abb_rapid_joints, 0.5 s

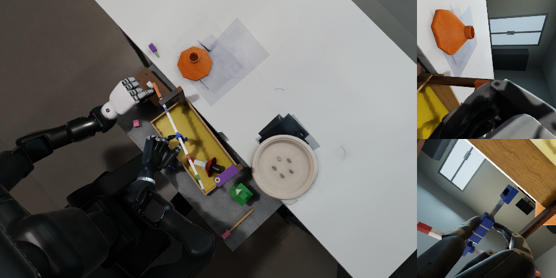R joints -66 -12 99 -9 -119 -13 59, 428 71 92, 100 -7 1, 6 78 -62, 16, tips -7 88 178, -15 127 187, -23 87 125, -40 84 125, -57 84 116. L joints -11 25 -18 2 72 9 43, 457 228 145, 91 -35 -22, 20 -11 97, 0, tips 21 106 167, 22 136 171, 26 104 118, 46 107 114, 62 108 107. Camera 437 -63 1102, 6 8 -100, 80 -61 0
T_ROB_R: MoveAbsJ [-66.2,-12.0,99.2,-9.5,-119.3,-12.7,58.5], vmax, fine, tool0;
T_ROB_R: g_MoveTo 16.3;
T_ROB_R: Set_thumb [-7.0,88.1,178.0];
T_ROB_R: Set_index [-15.1,127.2,187.4];
T_ROB_R: Set_middle [-22.6,86.9,125.2];
T_ROB_R: Set_ring [-39.7,83.9,125.0];
T_ROB_R: Set_little [-57.3,83.7,116.4];
T_ROB_L: MoveAbsJ [-11.2,25.1,-17.7,2.0,72.3,8.7,42.6], vmax, fine, tool0;
T_ROB_L: g_MoveTo 0.0;
T_ROB_L: Set_thumb [21.3,105.9,166.6];
T_ROB_L: Set_index [22.3,136.0,170.9];
T_ROB_L: Set_middle [25.8,104.4,118.1];
T_ROB_L: Set_ring [46.3,106.8,113.8];
T_ROB_L: Set_little [61.7,108.2,107.3];

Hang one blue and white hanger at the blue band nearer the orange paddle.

T_ROB_R: MoveAbsJ [-71.7,-2.6,100.7,3.3,-113.3,-9.7,53.1], vmax, fine, tool0;
T_ROB_R: g_MoveTo 0.0;
T_ROB_R: Set_thumb [-6.7,87.9,178.1];
T_ROB_R: Set_index [-15.1,127.1,187.3];
T_ROB_L: MoveAbsJ [-11.4,25.2,-17.7,2.1,72.1,8.5,42.7], vmax, fine, tool0;
T_ROB_L: Set_thumb [21.3,105.5,166.7];
T_ROB_L: Set_index [22.3,135.9,170.9];
